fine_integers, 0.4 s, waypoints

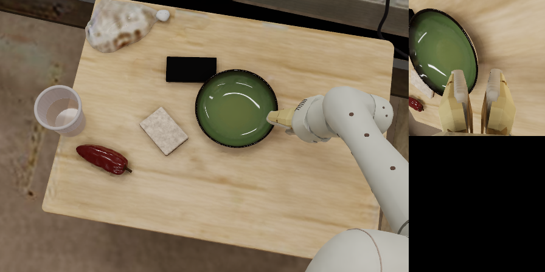R 614 -151 74, 11 43 -89, -24 -86 -45, 45. Camera 237 -45 1233, 26 5 -96, 19 -98 0
61398,-15126,7353,-26547,3571,-788,4521

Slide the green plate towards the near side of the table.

61895,-14072,4975,-26545,3573,-783,4429
